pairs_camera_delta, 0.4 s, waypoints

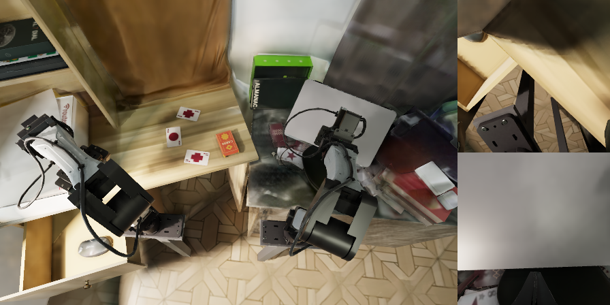R 354 -53 867, 32 -20 93, 88 42 -21, 0. L -403 72 754, -4 47 88, 45 -78 43, 95. Camera 848, 1 -46 -89

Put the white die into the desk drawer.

R: position x=+0 y=+0 z=+0 | L: position x=+78 y=-45 z=+36 rotation rx=+0.0 ry=+13.2 rz=+22.1 grip=+1
